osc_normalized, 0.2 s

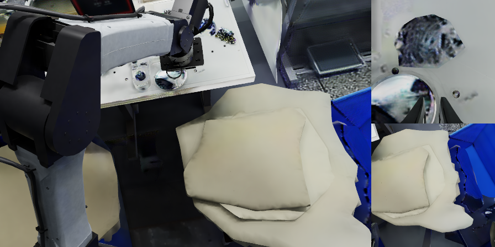R 278 -270 322, 48 2 -88, 2 -100 -1, 98. L 506 147 55, 51 14 -85, 29 -96 1, 15. Camera 58 -3 568, 45 18 -88, 20 -98 -10

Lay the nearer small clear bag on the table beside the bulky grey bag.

[0.000, 0.000, 0.000, 0.000, 0.000, 0.000, -1.00, 0.116, 0.117, -0.009, 0.060, -0.101, 0.160, 0.82]
